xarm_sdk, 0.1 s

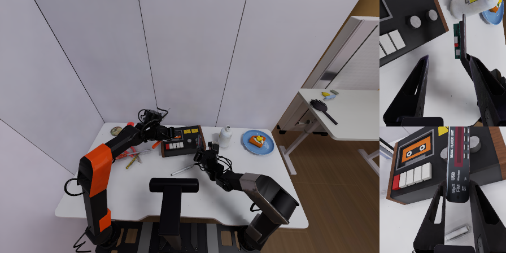R 355 -94 137, 88 28 -39, 8 -88 -47, 22. L 386 25 217, 44 -67 -59, -25 -73 64, 42. Camera -83 -33 815, 66 0 -75, 2 -100 2
right.set_servo_cartesian([354.8, -94.1, 137.5, -129.6, -52.8, -38.7])
right.set_gripper_position(206)
left.set_servo_cartesian([386.4, 25.4, 217.2, 133.0, -29.4, 8.5])
left.set_gripper_position(385)

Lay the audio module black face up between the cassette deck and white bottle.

right.set_servo_cartesian([371.0, -122.0, 137.4, -139.9, -54.7, -28.7])
right.set_gripper_position(110)
left.set_servo_cartesian([389.0, 60.5, 230.3, 132.8, -31.1, 12.9])
left.set_gripper_position(393)
